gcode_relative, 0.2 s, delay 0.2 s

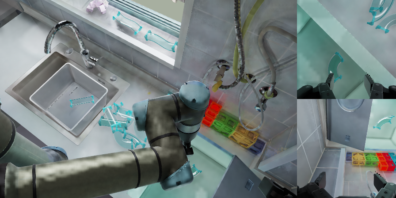R 377 -285 628, 48 -3 -87, 1 100 -3, 88. L 420 -21 385, -9 -9 -99, 75 65 -12, 59. Camera 166 -47 1156, 39 27 -88, 56 -83 0

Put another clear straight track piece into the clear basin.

T2 G91 G1 X6.7 Y53.9 Z-13.9 A1.1 B-1.8 C-7.4 S58.6
